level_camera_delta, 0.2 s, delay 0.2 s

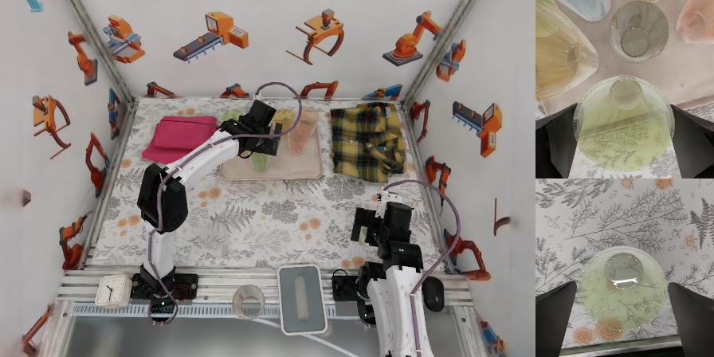R 326 882 292, 10 78 62, 99 0 -15, 95. L -23 806 565, 16 76 63, 97 0 -25, 84. Camera 946, 0 88 48, 100 0 0

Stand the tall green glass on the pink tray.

R501500507502501500499 L496511495497501502459
